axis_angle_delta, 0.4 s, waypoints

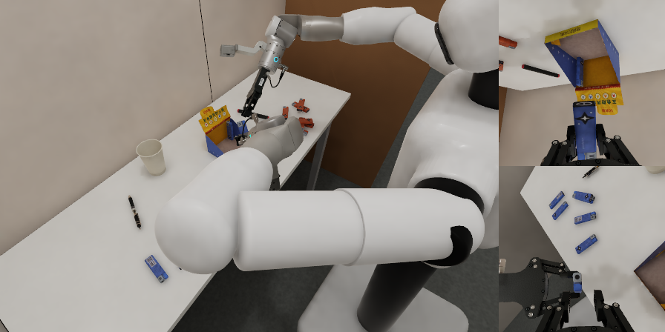R 509 20 240, -10 76 -65, 66 -44 -61, 29. L 476 62 196, 67 -42 -61, 48 87 -9, 25. Camera 64 535 750, 44 -51 -74, -77 -64 -1

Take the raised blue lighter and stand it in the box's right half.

right position: -0.6 2.2 -1.4; rotation: 0.77 -0.05 0.63 0.6; gripper: 3.0
left position: 0.0 0.0 0.0; gripper: 0.0
